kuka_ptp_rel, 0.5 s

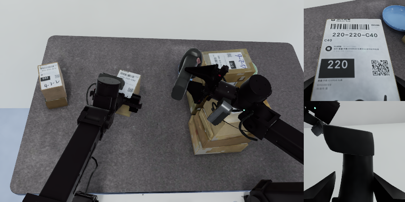R joints 35 73 60 24 -33 -82, 281 8 414, 37 92 16, -2 -16 99, 47. L joints -17 69 56 -23 5 1, 353 175 222, 73 -33 -60, -37 -93 5, 77. Camera -116 189 911, 53 -14 -84, -8 -99 11

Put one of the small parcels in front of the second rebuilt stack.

R: PTP_REL {A1 -0.54, A2 8.37, A3 5.13, A4 6.04, A5 -11.67, A6 3.68}
R: GRIP(2.4)
L: PTP_REL {A1 -10.78, A2 0.59, A3 -1.43, A4 1.74, A5 -0.43, A6 -0.61}
L: GRIP(36.1)
